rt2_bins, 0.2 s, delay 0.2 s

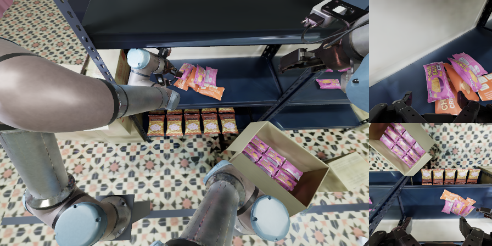R 373 -341 423, 46 -1 -89, 1 100 0, 87. L 684 7 106, 52 -41 -75, -62 -78 -1, 88. Camera 65 -19 747, 43 -2 -90, -3 -100 1

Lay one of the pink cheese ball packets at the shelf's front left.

0 128 128 128 128 128 128 0 128 128 127 129 127 127 0
